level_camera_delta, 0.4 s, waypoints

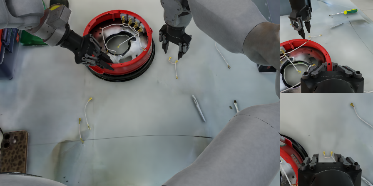R 88 872 543, 1 100 1, 85 0 -52, 44. L -97 835 480, 69 71 -15, -20 0 -98, 14. Camera 904, -2 91 42, 100 2 0

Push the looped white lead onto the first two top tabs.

R504504498500500500499 L500503500500500500486
